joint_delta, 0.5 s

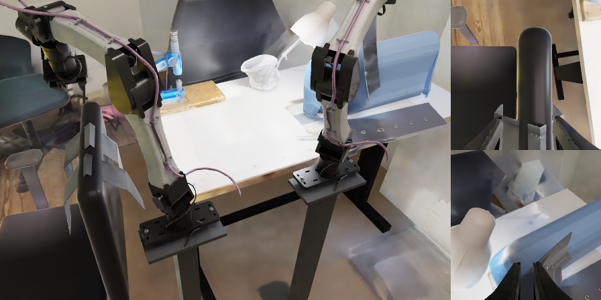R joints -61 63 103 -70 -27 -14, 186 -407 464, 77 -45 -46, -51 -86 -1, 9. L joints 30 103 113 -80 16 36, 363 388 277, 42 -7 -90, -15 -99 1, 37. Camera -612 381 802, 69 -32 -65, -41 -91 0

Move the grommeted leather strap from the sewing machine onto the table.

R621426506421524506491 L500500500500500500501
